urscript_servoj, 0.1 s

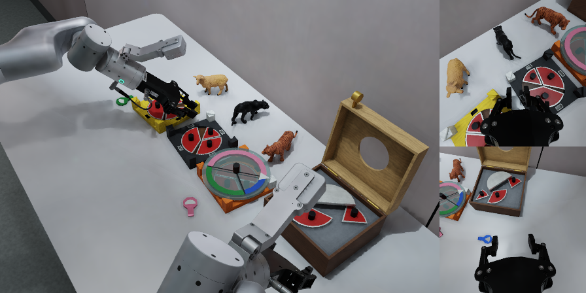R joints 17 75 -24 -117 91 43 -24, 475 -304 153, 68 18 -71, 25 -97 0, 56. L joints -32 32 32 -79 -30 42 -17, 603 160 56, 65 -42 -63, -56 -83 -2, 22. Camera 203 -529 717, 41 58 -70, 82 -57 0
servoj([0.2915, 1.3032, -0.4106, -2.0452, 1.5907, 0.7438, -0.4212]) # right
rq_move(54) # right
servoj([-0.5633, 0.5636, 0.5525, -1.3851, -0.5229, 0.7376, -0.2980]) # left
rq_move(176) # left

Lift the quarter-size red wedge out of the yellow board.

rq_move(48) # right
servoj([-0.5724, 0.6114, 0.5441, -1.3936, -0.5356, 0.7851, -0.3342]) # left
rq_move(173) # left
